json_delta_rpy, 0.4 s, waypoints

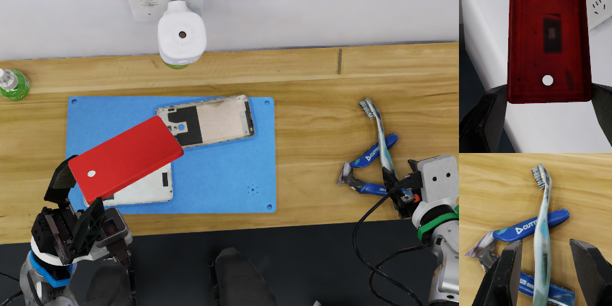R 270 -306 49, 74 23 -63, 28 -96 -2, 40. L 216 132 249, 65 -40 64, 74 49 -45, 65. Camera 144 9 864, 18 -6 -98, 1 -100 6

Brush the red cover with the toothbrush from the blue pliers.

{"right": {"position": {"x": 3.3, "y": 1.9, "z": 0.0}, "rotation": {"roll": -0.1, "pitch": 0.0, "yaw": -0.4}, "grip": 0.48}, "left": {"position": {"x": 4.6, "y": 1.4, "z": -4.2}, "rotation": {"roll": -8.6, "pitch": 18.0, "yaw": -1.7}, "grip": 0.29}}
